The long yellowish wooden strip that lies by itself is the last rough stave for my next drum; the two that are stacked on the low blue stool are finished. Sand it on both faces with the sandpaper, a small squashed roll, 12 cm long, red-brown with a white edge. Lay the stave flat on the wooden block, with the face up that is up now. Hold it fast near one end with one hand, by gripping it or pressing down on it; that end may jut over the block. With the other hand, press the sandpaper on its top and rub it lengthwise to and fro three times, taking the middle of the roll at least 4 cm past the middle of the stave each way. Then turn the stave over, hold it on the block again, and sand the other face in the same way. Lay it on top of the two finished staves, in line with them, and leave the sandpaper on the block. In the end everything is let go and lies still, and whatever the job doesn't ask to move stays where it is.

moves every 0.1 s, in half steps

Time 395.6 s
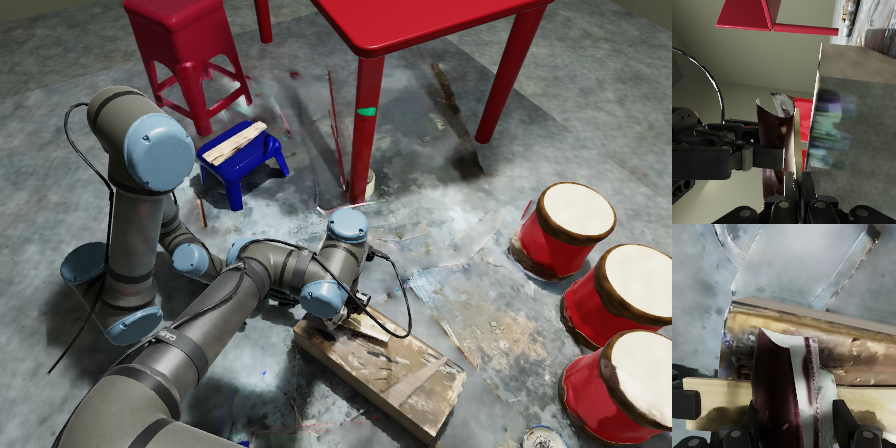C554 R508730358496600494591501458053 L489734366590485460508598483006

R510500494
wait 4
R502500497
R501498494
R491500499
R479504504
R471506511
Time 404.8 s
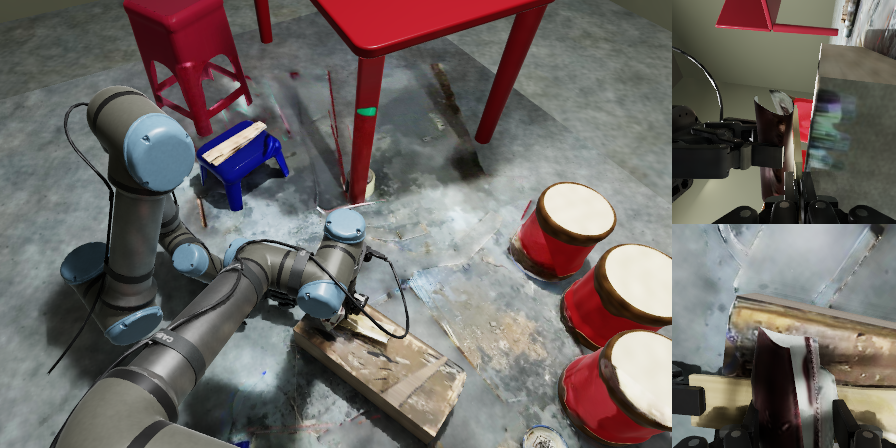C554 R506730358496600494591501457053 L489734366590486459508598483006

R528500488
R529500487
R529500487
R531500486
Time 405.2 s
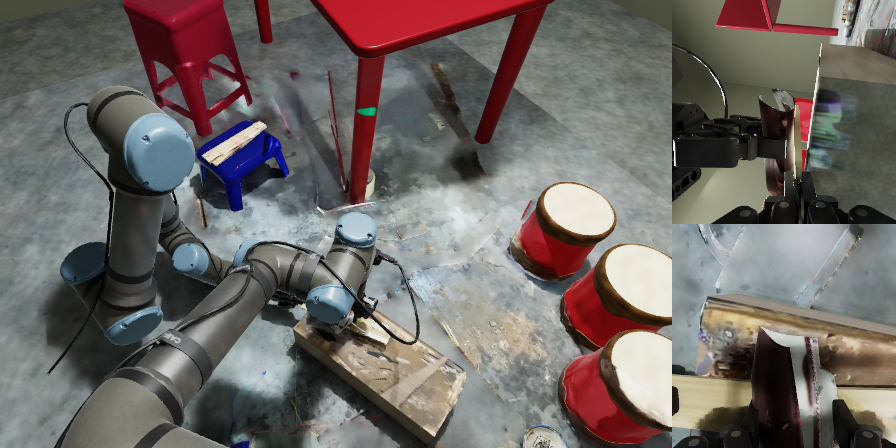C554 R511730355497600494590501457053 L489734366590485459508598483006

R531500486
R531498486
R529498487
R529498487
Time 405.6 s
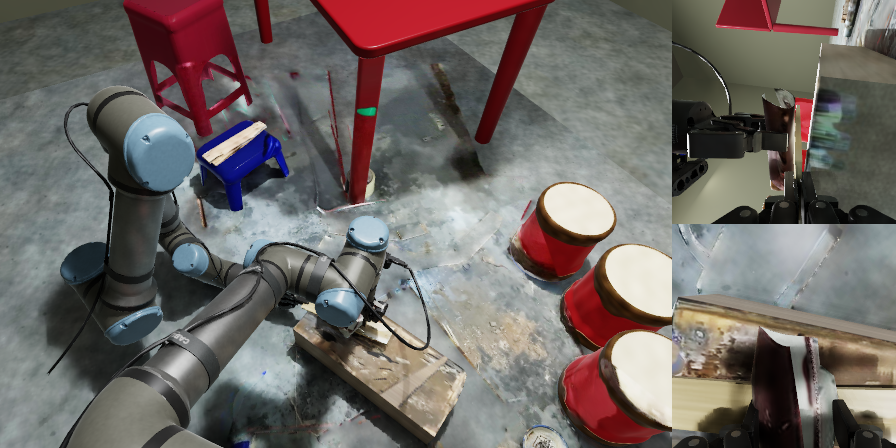C554 R516730353497600494590500457053 L489734366590485459508598483006

R529500487
R531498486
R531498486
R533498487
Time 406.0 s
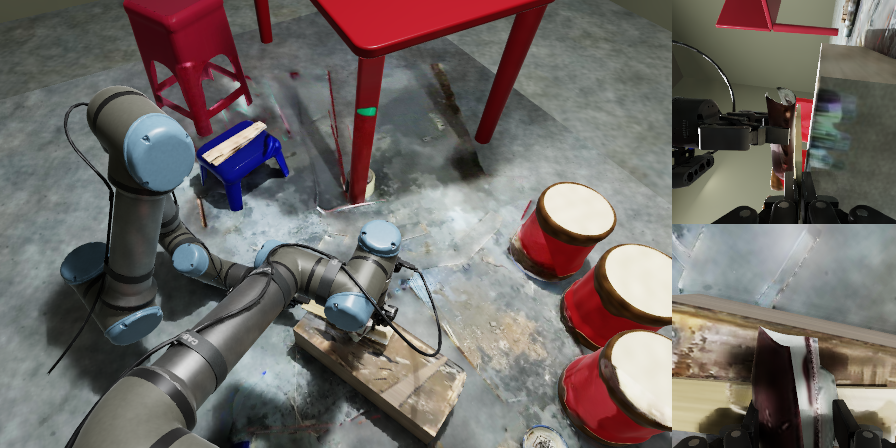C554 R522730350497600494590500457053 L489734366590485459508598483006

R528500488
R505500499
R484502507
R471502513
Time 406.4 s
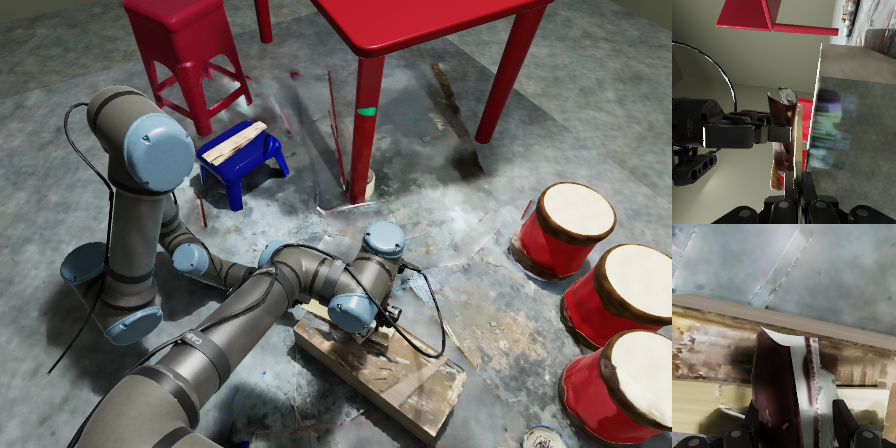C554 R522730350497600493591500458053 L489734366590485459508598483006

R470500515
R470500515
R473500514
R471500513
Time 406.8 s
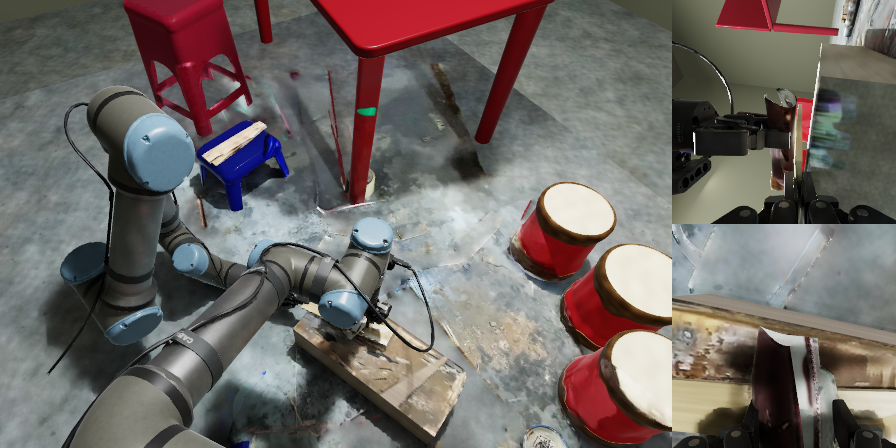C554 R517730353497600493591500458053 L489734366590485459508598483006

R471500513
R469500514
R470500515
R468500516
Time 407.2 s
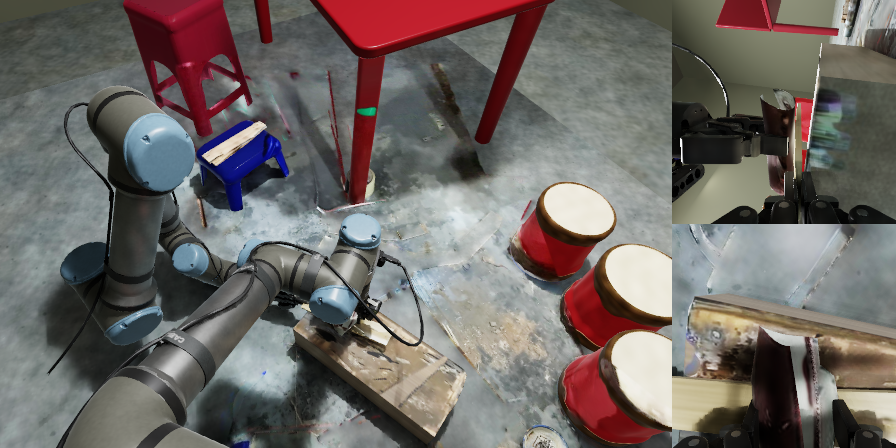C554 R512730355497600493591500458053 L489734366590485459508598483006

R471500513
R471500513
R471502513
R468502516
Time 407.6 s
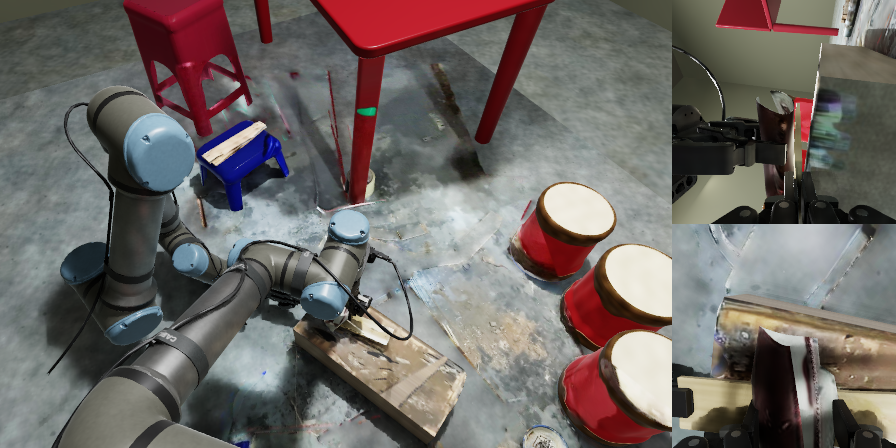C554 R507731357497600493591500458053 L489734366590485459508598483006

R469502514
R469500514
R471500513
R494500503
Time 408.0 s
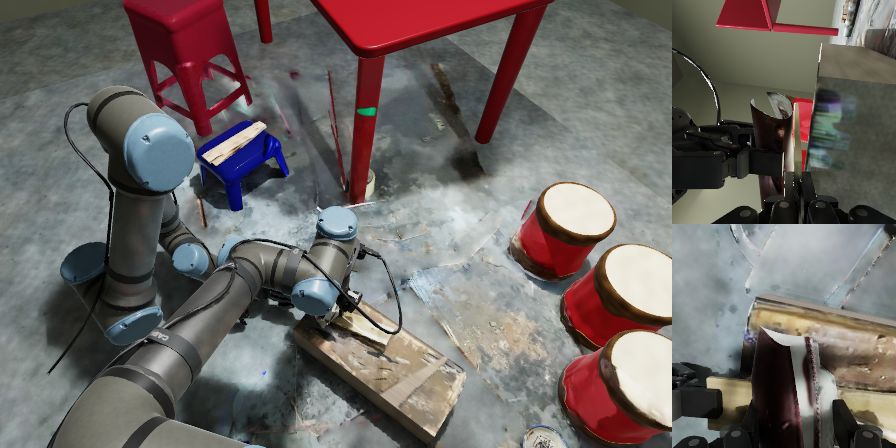C554 R502731360497600493591500458053 L489734366590486460508598482006

R515498495
R529498487
R531498486
R531498486
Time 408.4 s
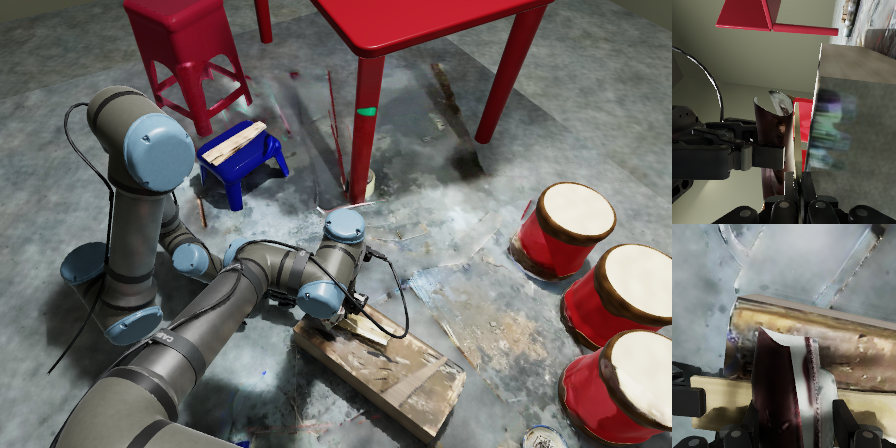C554 R506731358497600494591501457053 L489734366590485459508598483006

R529498487
R529498487
R529500487
R531498486
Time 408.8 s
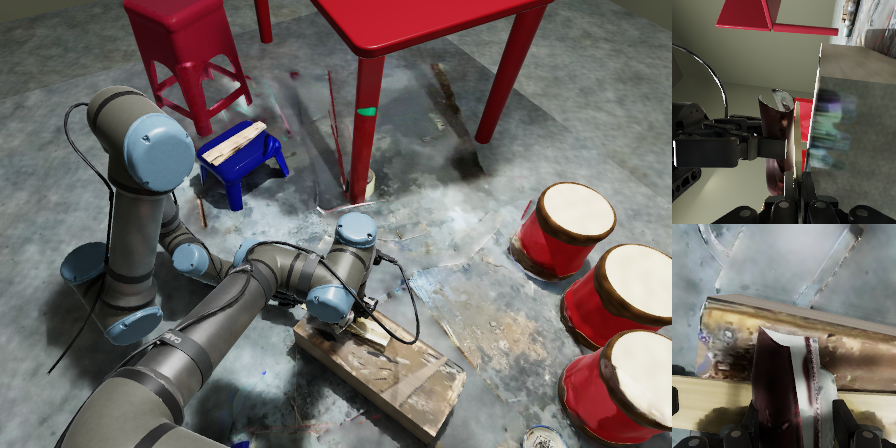C554 R511730355497600494590500457053 L489734366590485459508598483006

R531498486
R531498486
R528500488
R528500488
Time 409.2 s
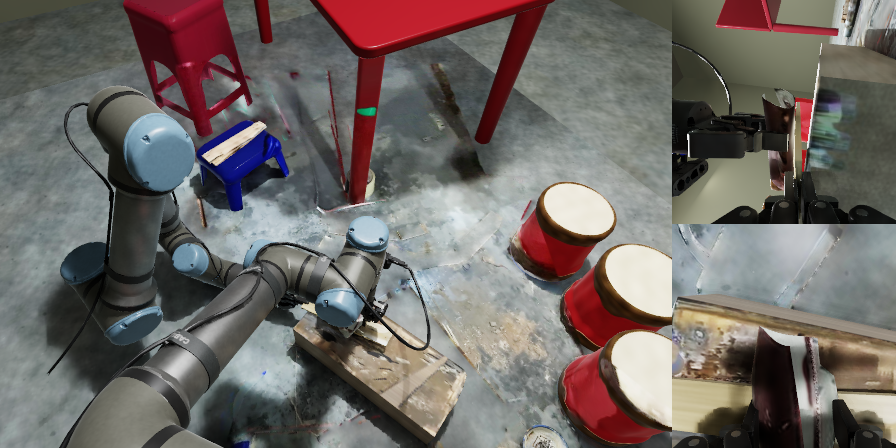C554 R516730353497600494590500457053 L489734366590485459508598483006

R530498488
R532498484
R531498486
R531498486
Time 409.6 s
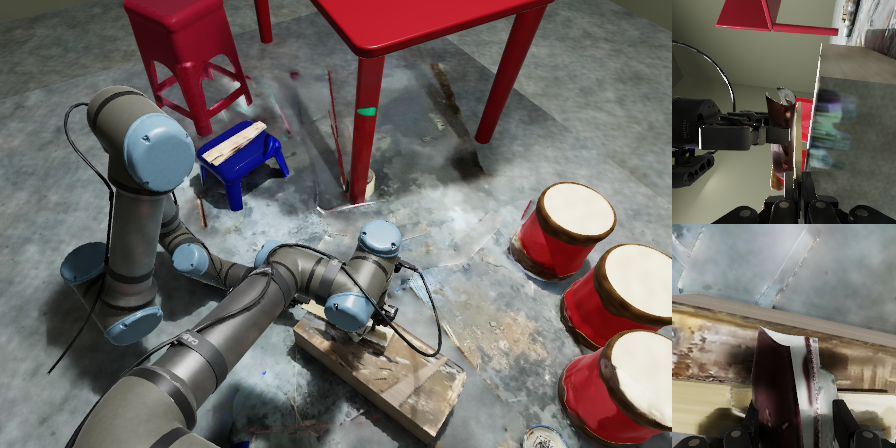C554 R522730350497600494590500457053 L489734366590485459508598483006

R528498488
R506500497
R486502508
R471502513
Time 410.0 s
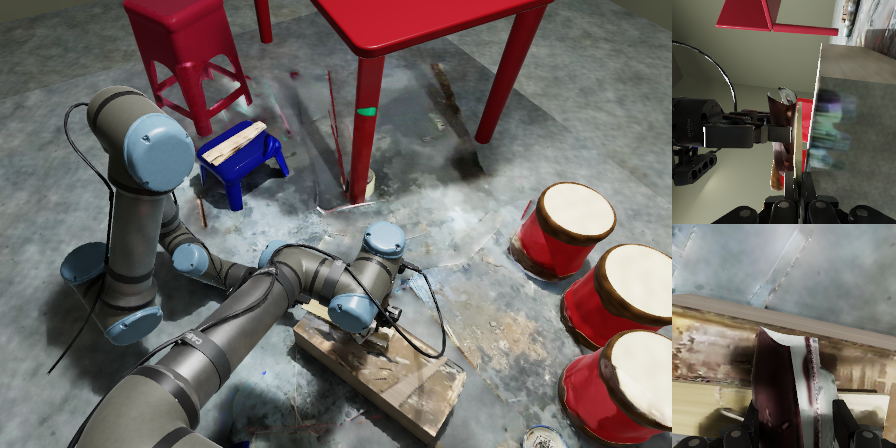C554 R523730350497600493591500458053 L489734366590485459508598483006

R469500517
R469500514
R473500514
R471500513
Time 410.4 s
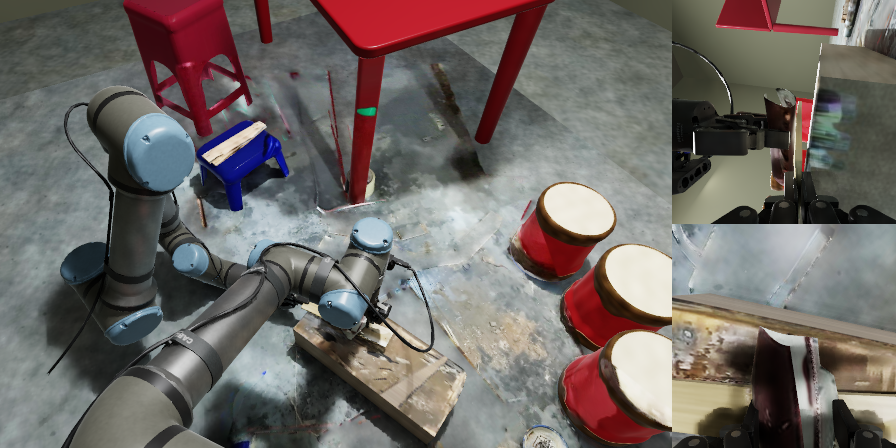C554 R517730353497600493591500458053 L489734366590485459508598483006

R470500515
R469500514
R470500515
R470500515
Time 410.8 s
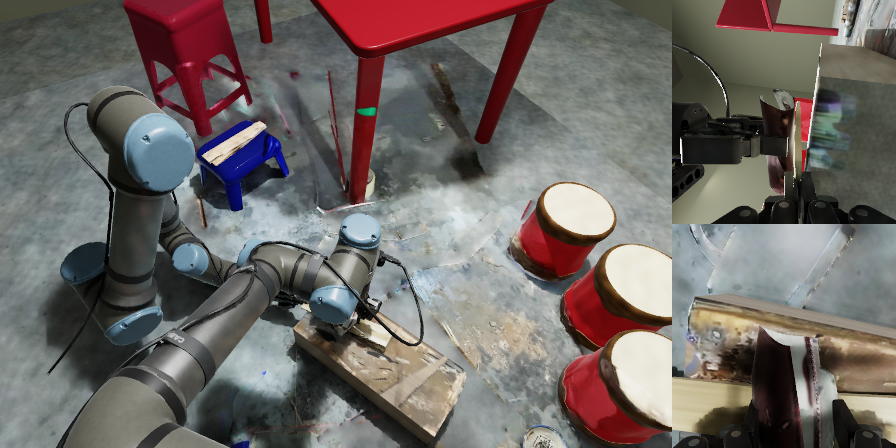C554 R512730355497600493591500458053 L489734366590485459508598483006

R471502513
R471500513
R471500513
R469500514
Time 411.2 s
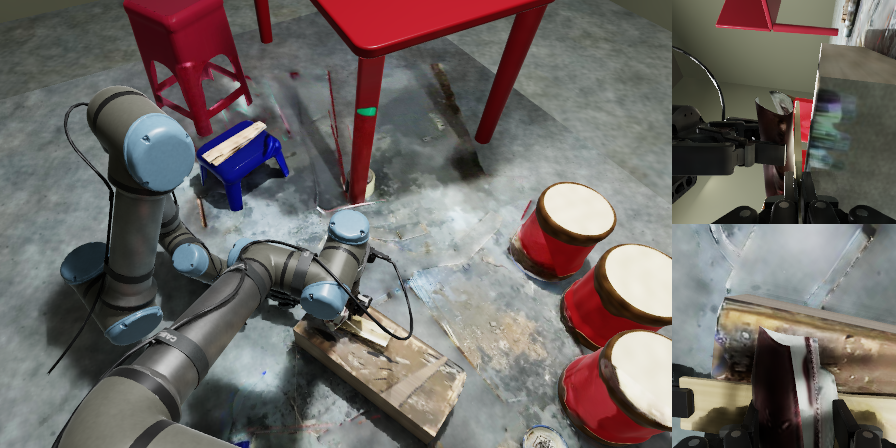C554 R507731357497600493591500458053 L489734366590486459508598483006

R469502514
R468502516
R473500514
R494500503
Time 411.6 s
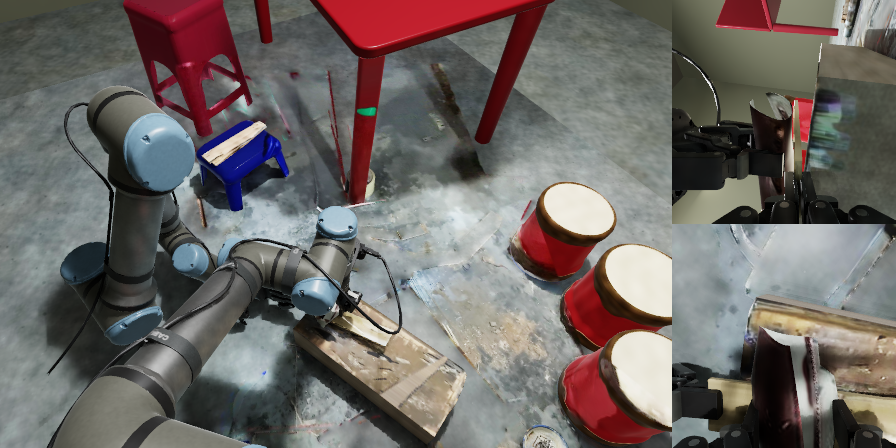C554 R502731360497600493591500458053 L489734366590486459508598482005

R514498492
R529498487
R532496484
R531496486
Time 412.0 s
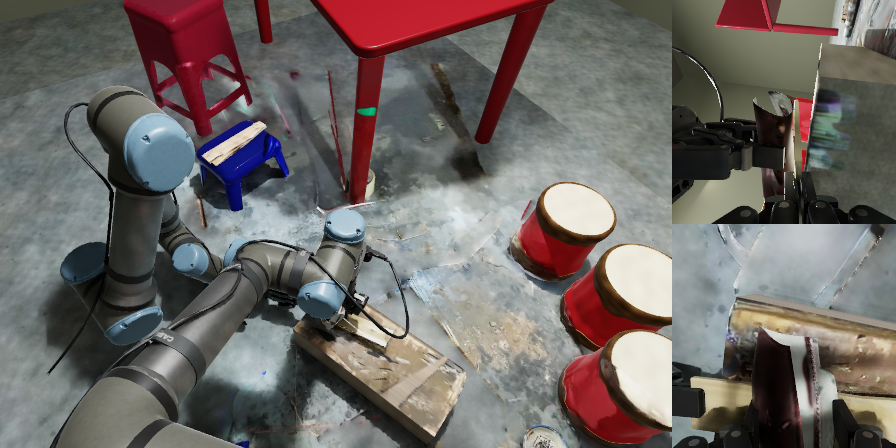C554 R506731358497600494590500457053 L489734366590486459508598482006

R529498487
R528498488
R529498487
R531498486
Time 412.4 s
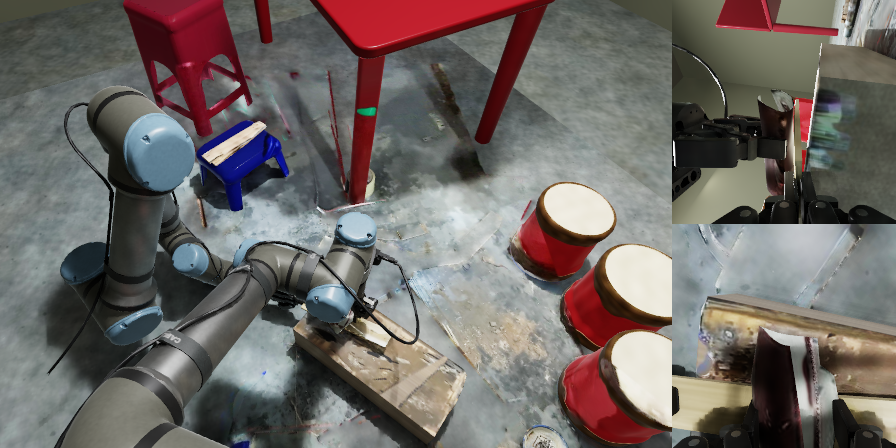C554 R511730355497600494590500457053 L489734366590486459508598483006

R531498486
R531500486
R528500488
R528498488
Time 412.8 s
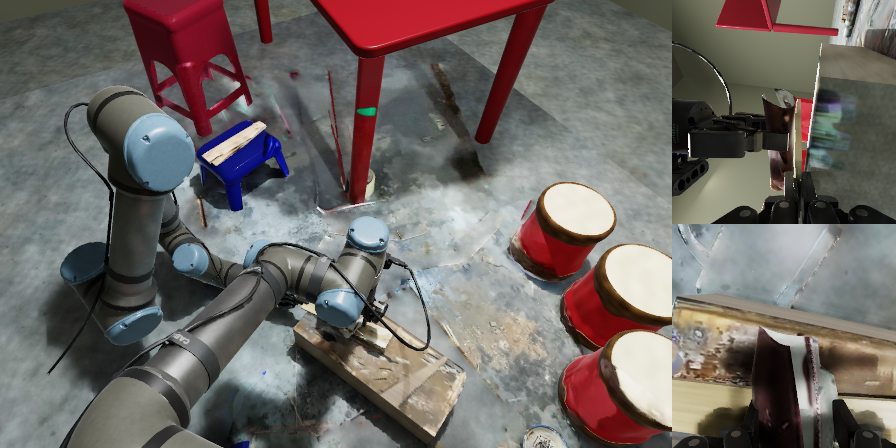C554 R517730353497600494590500457053 L489734366590486459508598483006

R528498488
R529498487
R528500488
R525498489
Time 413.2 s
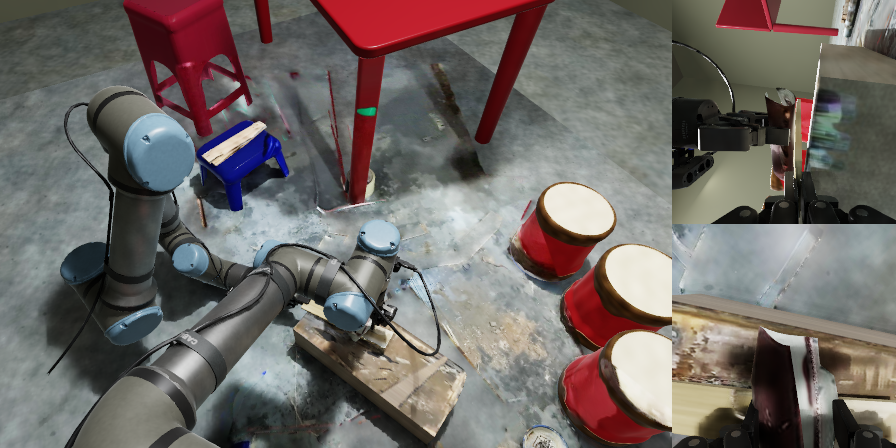C554 R521730351497600494590500457053 L489734366590486459508598483006

R521498492
R518498492
R517500494
R512490495
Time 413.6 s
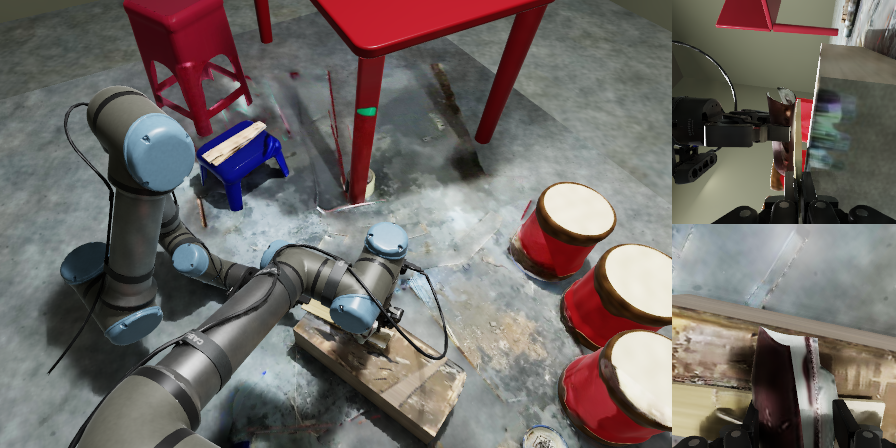C554 R524729349496600494590500457053 L489734366590486459508598483006

R505480499
R502470501
R501464503
R501464503
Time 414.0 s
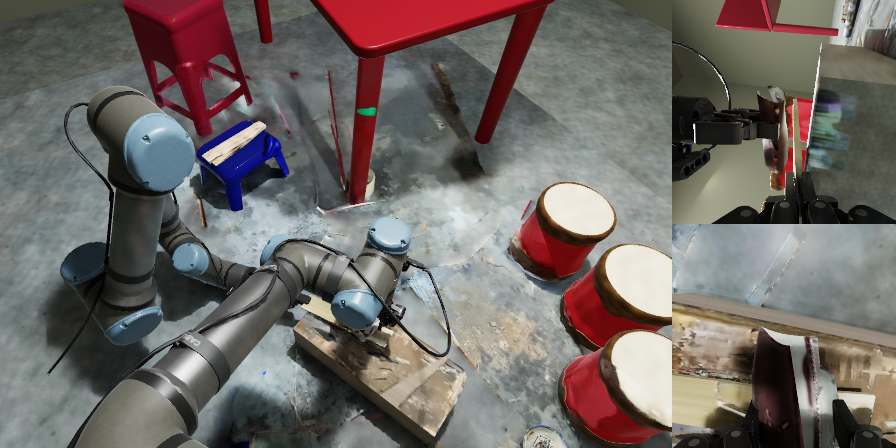C554 R525725349496600493590500457053 L489734366590486459508598482005

R502476501
R502488501
R502496501
R502496501
R501496503
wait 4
R499510495499504497490
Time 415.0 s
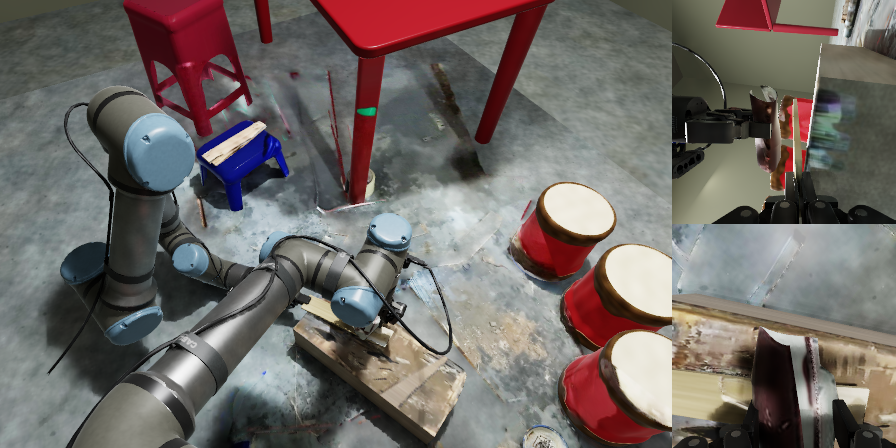C554 R525723349497600494590500457053 L489734366590486459508598482005

R494520490499508497490
R493530484500510500490
R493522489499508502490
R497522494
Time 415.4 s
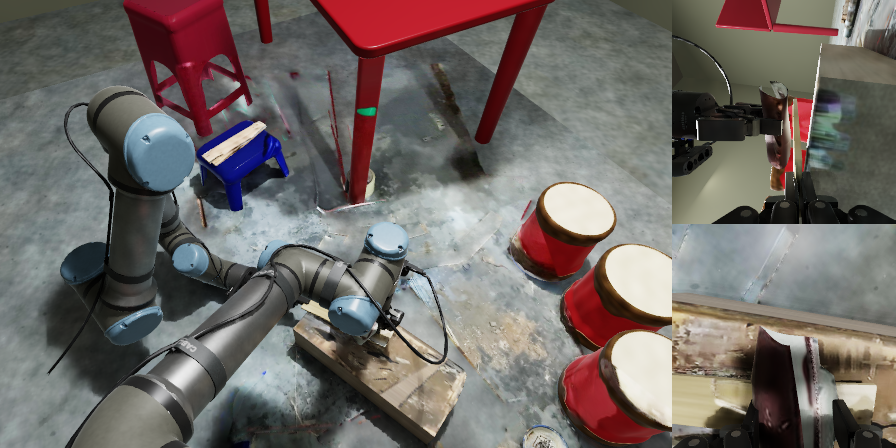C554 R524727347497600494588500453053 L489734366590486459508598482005

R499524497
R489522503
R479514508
R469508514
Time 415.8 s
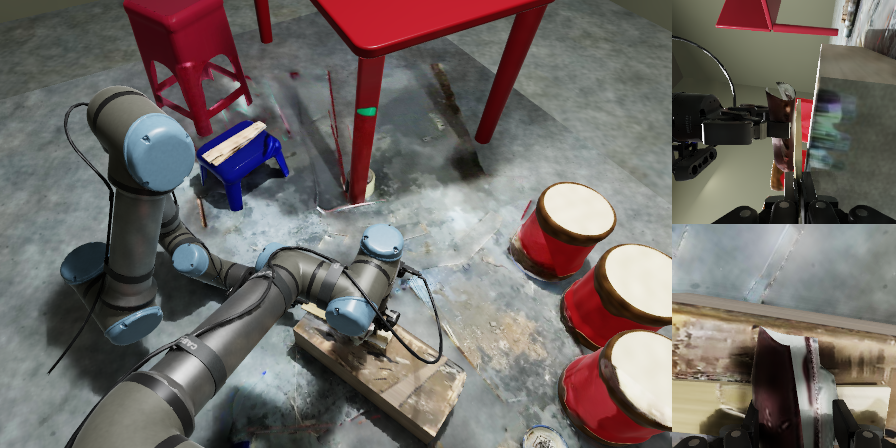C554 R522729348497600493588499453053 L489734366590485459508598483006

R469506514
R469504514
R472504512
R472504512
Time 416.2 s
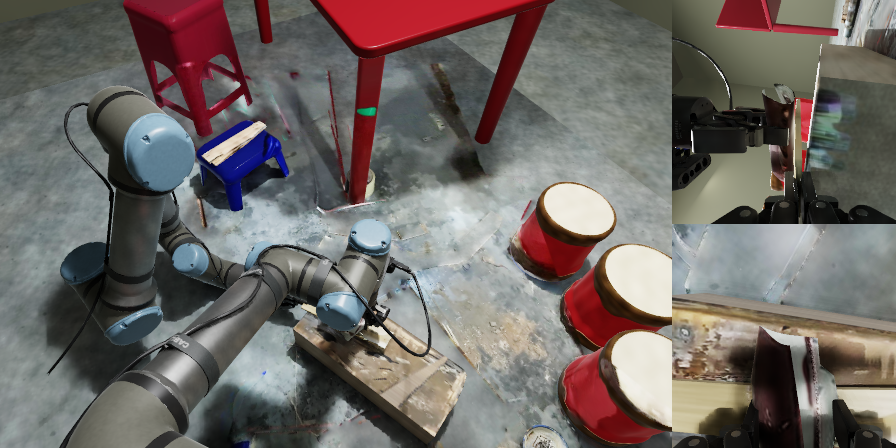C554 R517730351497600493588499453053 L489734366590485459508598483006

R471504511
R469504514
R469504514
R469506514
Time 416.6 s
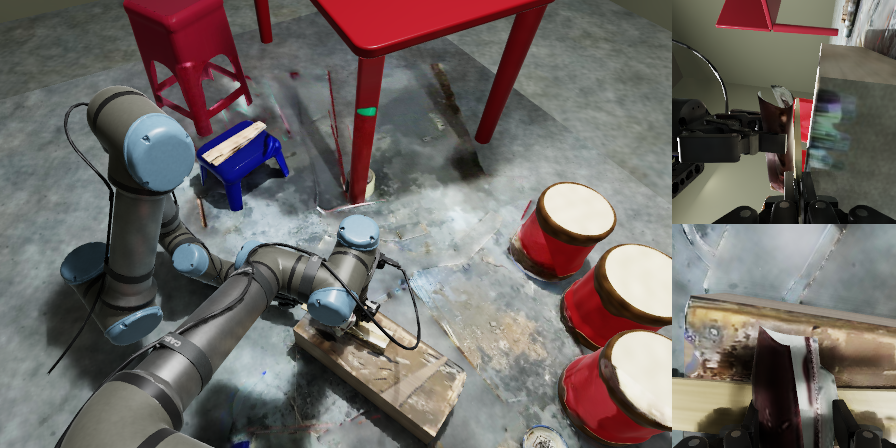C554 R511730354497600493588499453053 L489734366590486459508598483006

R472506512
R472504512
R472504512
R470504512
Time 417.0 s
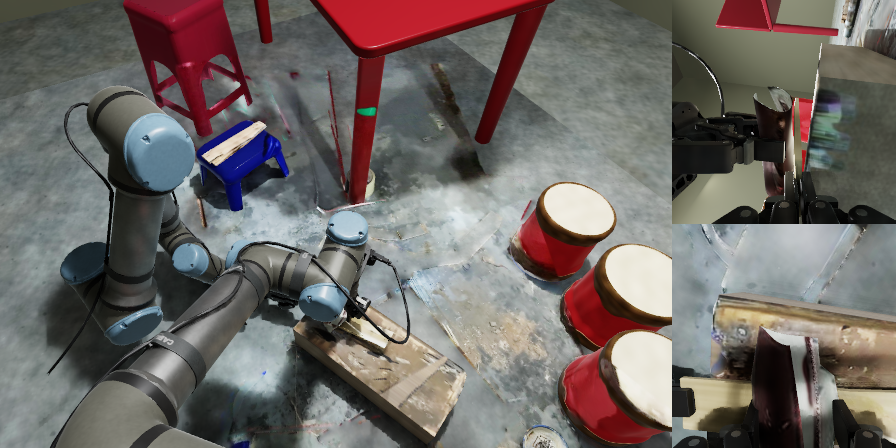C554 R507730356497600493588499453053 L489734366590486459508598483005

R469504514
R469504514
R472504512
R496504500
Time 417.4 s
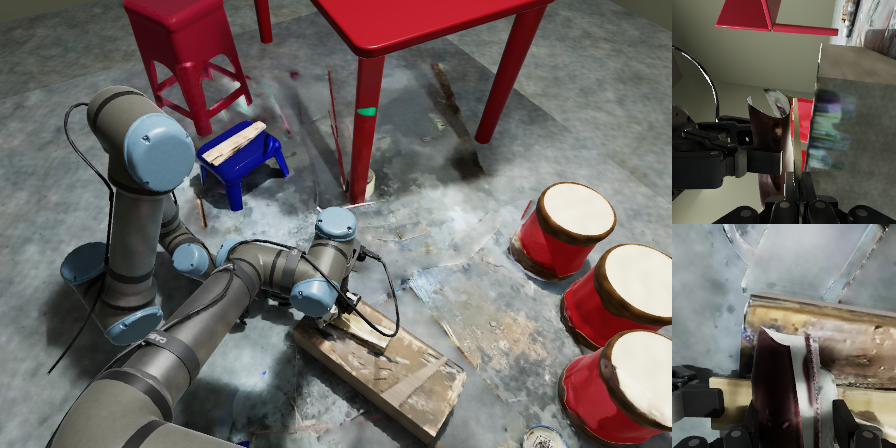C554 R502731359497600493588500453053 L489734366590486459508598482005

R515502490
R528500484
R529500482
R529500482
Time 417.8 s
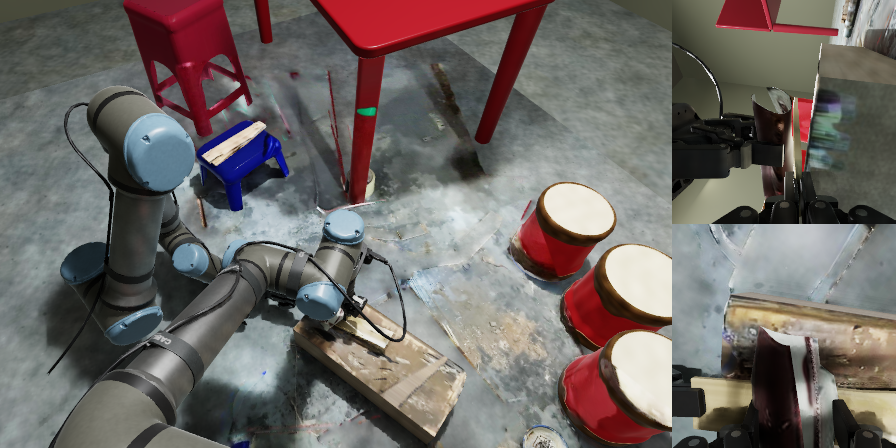C554 R505730357497600493588500453053 L489734366590486459508598482005

R526502483
R526500483
R528500484
R531500483
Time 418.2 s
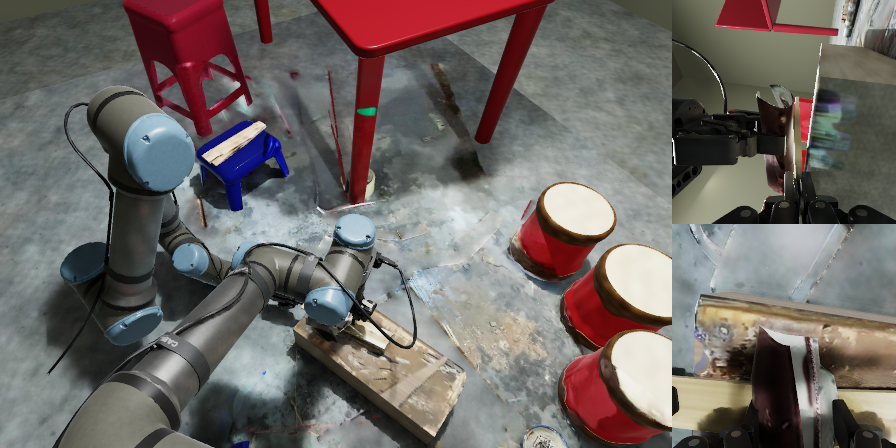C554 R511730354497600493588500453053 L489734366590486459508598482005

R529502482
R529504482
R526502483
R526502483
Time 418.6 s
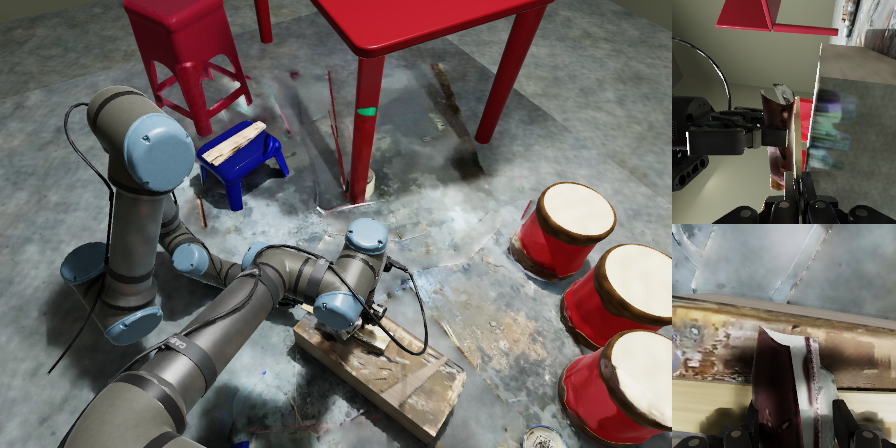C554 R516730351497600494588500453053 L489734366590486459508598483005

R526502483
R526502483
R524502486
R521504487
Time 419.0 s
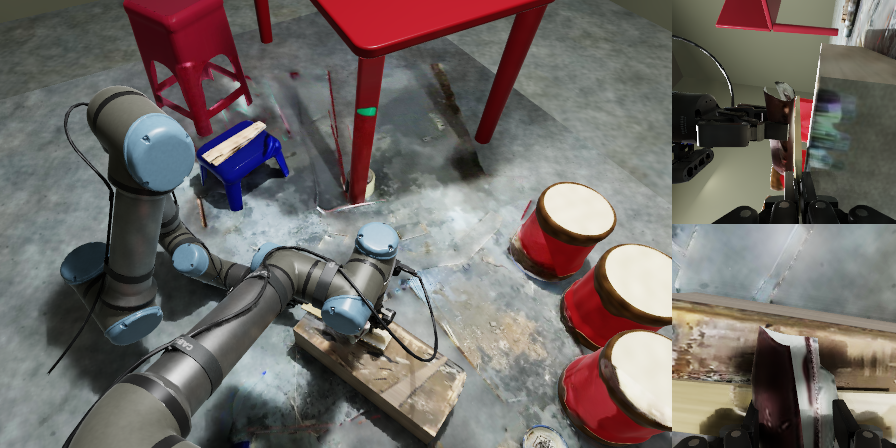C554 R520729349497600494588500453053 L489734366590486459508598482006

R520504489
R519504488
R515502490
R508494493
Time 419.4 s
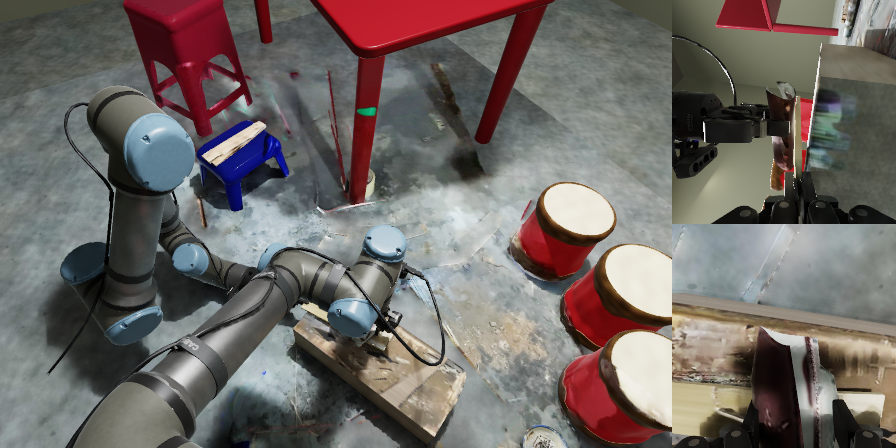C554 R523729347497600493588500453053 L489734366590486459508598482006

R502484497
R501474498
R501468498
R501470498
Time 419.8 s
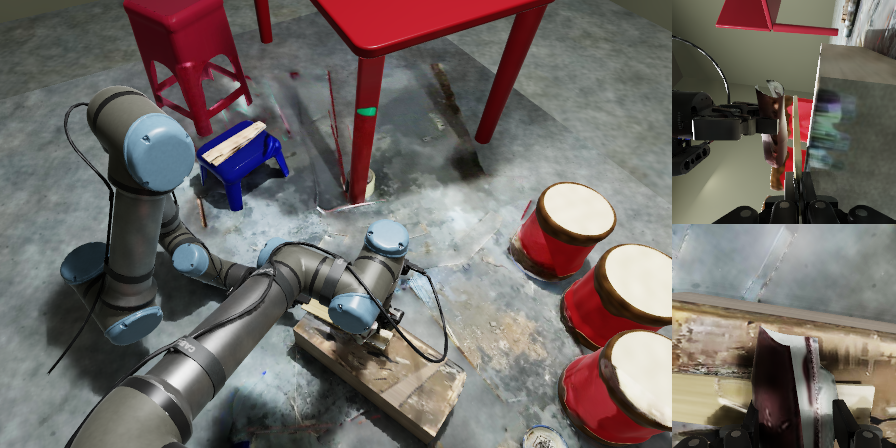C554 R524724347497600493588500453053 L489734366590486459508598482005

R501482498
R500492500
hold
hold
R500492500503500499490 L500492500505500503495
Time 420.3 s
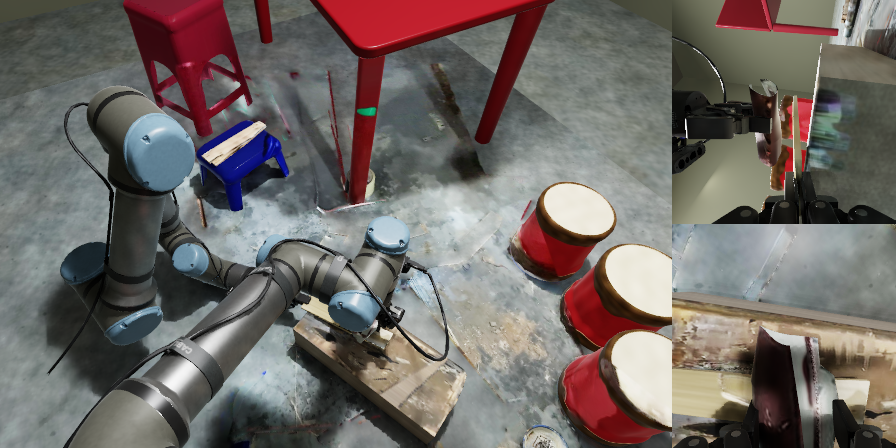C554 R524723347497600493588500453053 L489734366590486459508598483005

R500482500 L500482500513500505495
R500474500504500498490 L500474500519502507495
R499474497504500498490 L500472500521502508495
R500474500 L500472500519502507495
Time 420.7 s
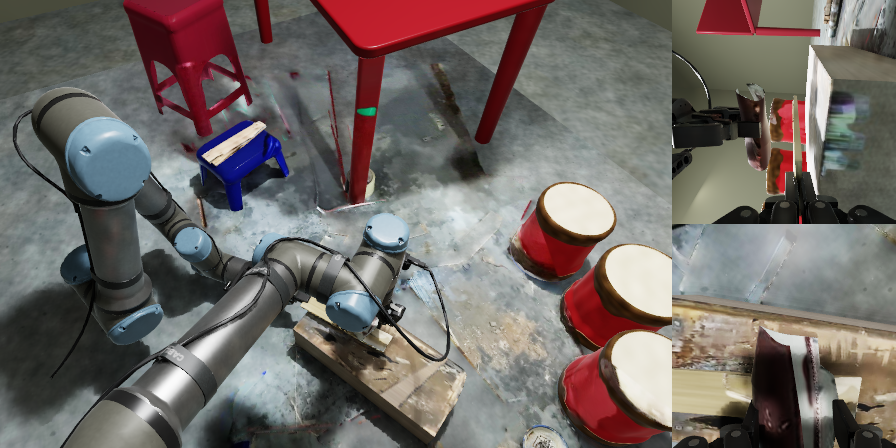C554 R524718347498600496588500453053 L489730365590495457503600493005

R500476500504500498490 L502470501519500507495
R500484500 L501482503472500523495
R498492499 L501490503425500542495
L500500500388500553495
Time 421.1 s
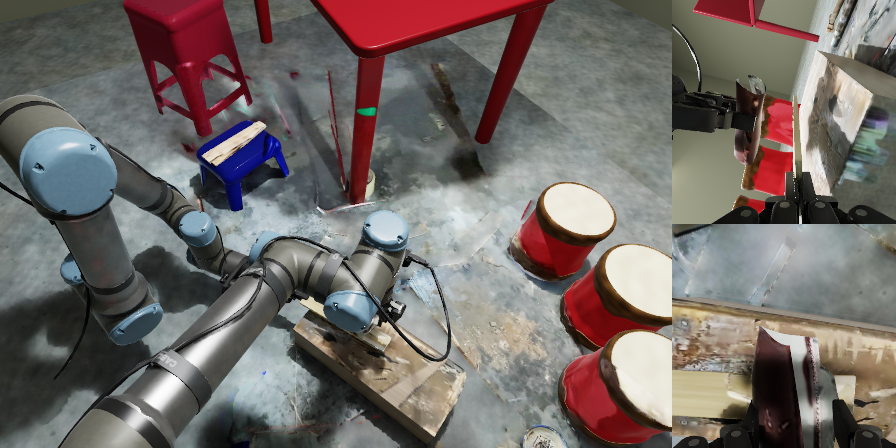C554 R524715347499600497588499453053 L489727365590500457485594469005

L502498504389500551495
L501500503392500550495
L502500501391500552495
L500500500391500552495
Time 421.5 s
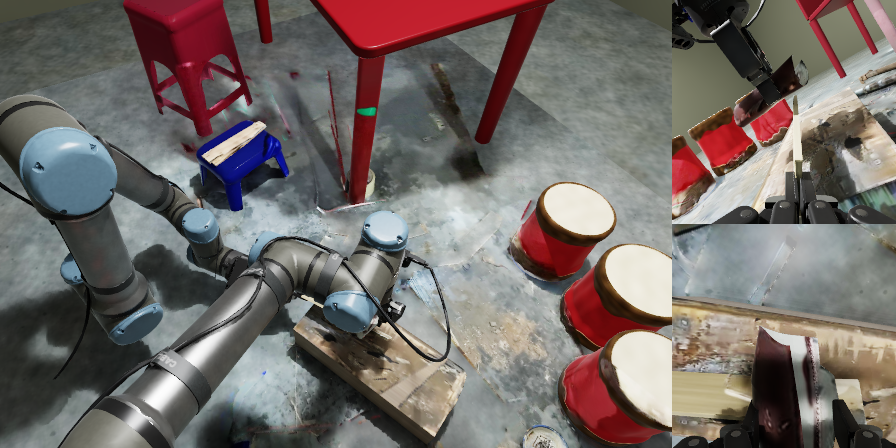C554 R524715347499600497588499453053 L489727366590500457461542418005

L502498501391500552495
L500498500391500552495
L501498503391500552495
L499500502389500551495
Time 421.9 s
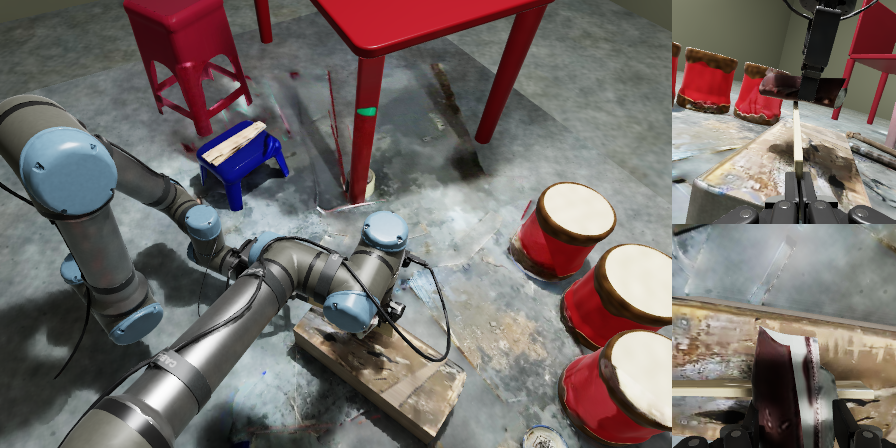C554 R524716347499600497588499453053 L489727365590500457460466415005

L501500503389500551495
R500508500 L500500500390500554495
R500516500 L500500500391500552495
R502522501 L502500501391500552495
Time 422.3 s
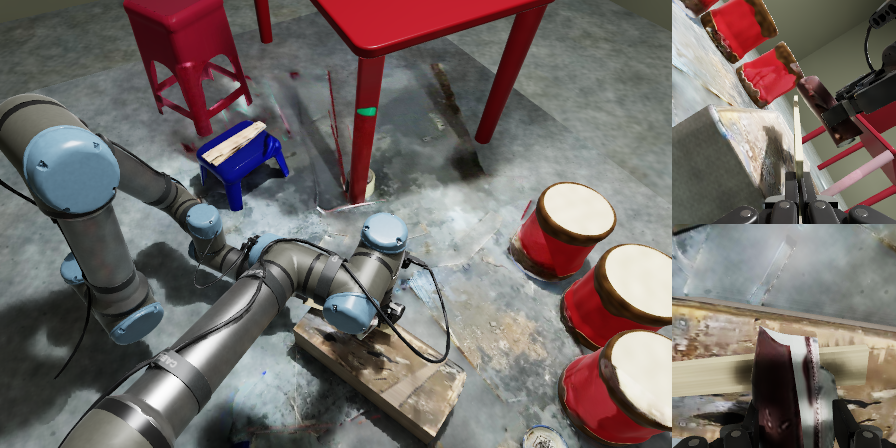C554 R524717347499600497588499453053 L489727365590500457482409462005

R500526500 L501500503391498552495
R501526498 L499508502431500534495
R501524498 L499514502471500513495
R502516501 L500512500
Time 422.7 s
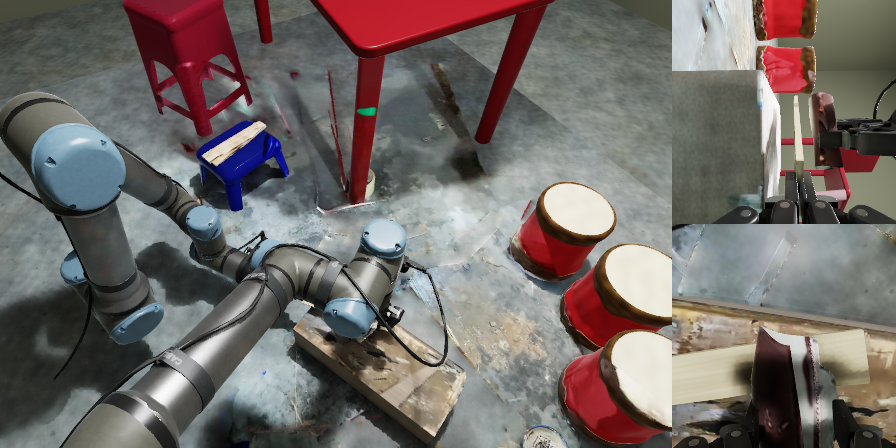C554 R524721347499600497588499453053 L489728366590500457500400500005

R502516501 L500512500
R500516500 L500512500
R501518498 L500516500
R501516498 L500514500
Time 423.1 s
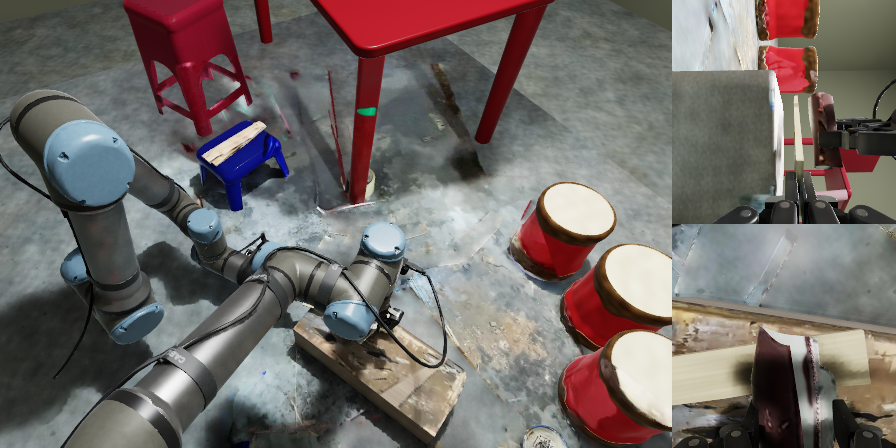C554 R524723347499600497588499453053 L489731366590500457500400500005

R500516500 L500512500
R500514500 L500510500
R500512500 L500510500
R500512500 L500508500495500497495
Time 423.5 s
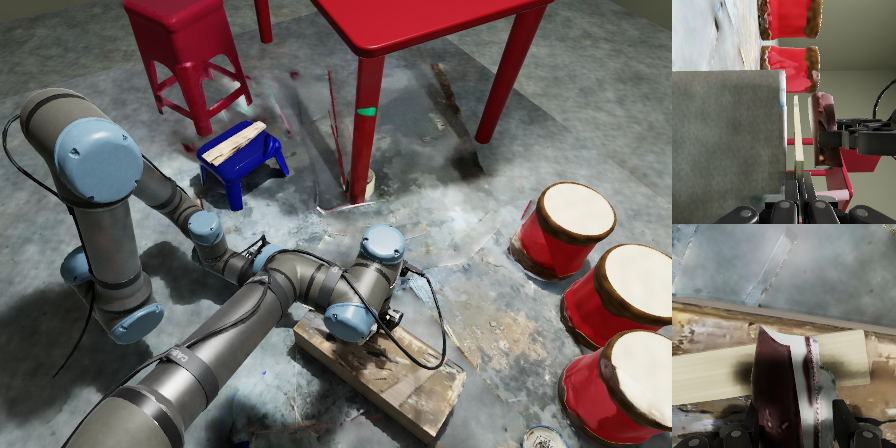C554 R524725347499600497588499453053 L489733366590500457500400500005

R500512500 L500504500490498497495
R500512500 L500502500489498496495
R500510500 L500502500492498498495
R500510500 L500504500492500498495
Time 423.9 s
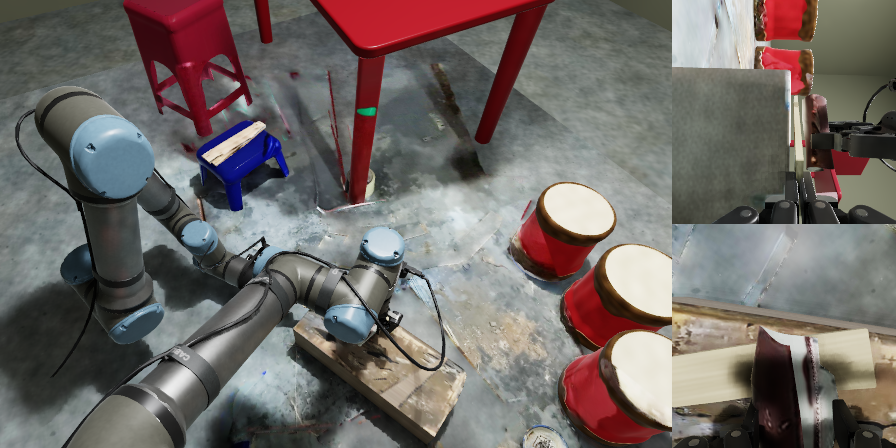C554 R524726347499600497588499453053 L489733366591495458497400505005

R500510500 L500502500492500498495
R500508500 L500502500494500499495
R500508500 L500500500495500497495
R500508500 L500500500495500497495
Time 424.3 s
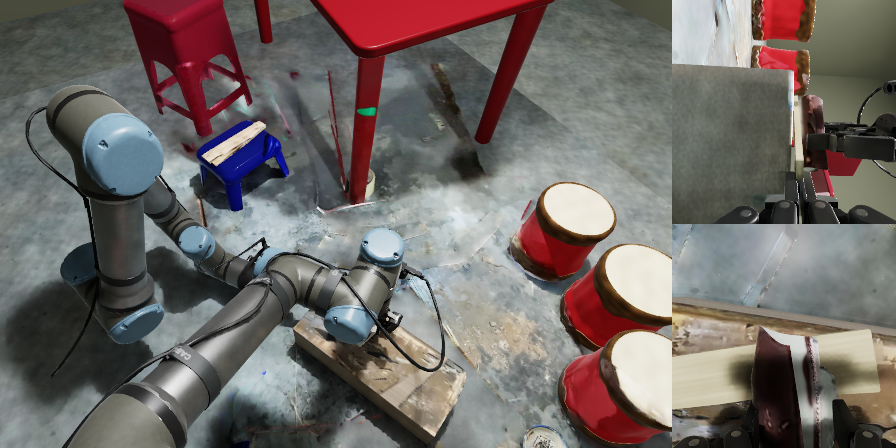C554 R524727347499600497588499453053 L489733366590492458496401510005

R500508500 L501502498492500498495
R501508498 L501502498492500498495
R501510498 L500502500492500498495
R501510498 L500500500492498498495
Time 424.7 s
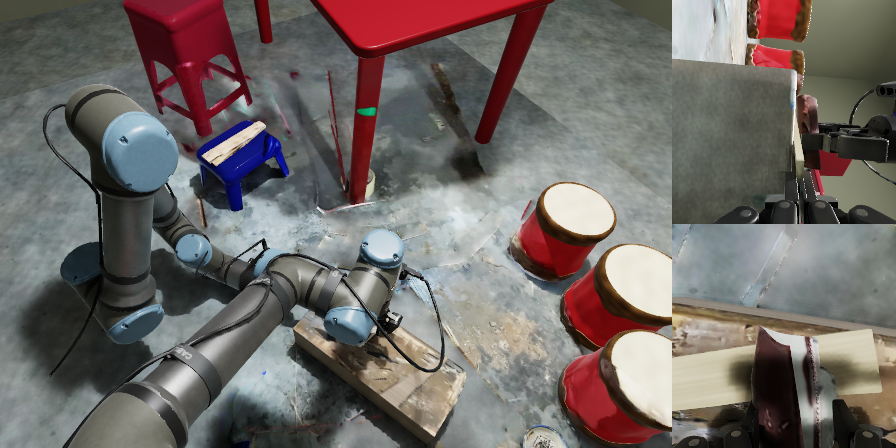C554 R524728347499600497588499453053 L489734366590488458494401514005

R500510500 L500502500492498498495
R500508500 L500502500492498498495
R499508497
R499506497
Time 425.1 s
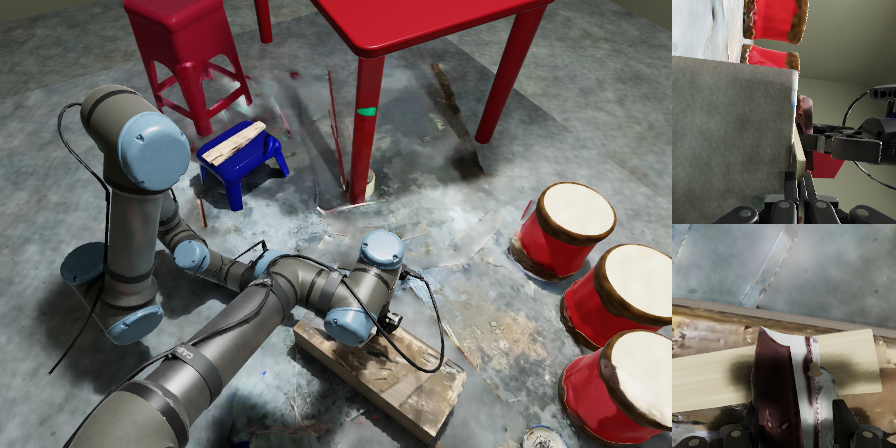C554 R524729347499600498588499453053 L489734366590485460492402517006

R498506499
R500506500
R500506500
R500504500
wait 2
R501494503500498500490
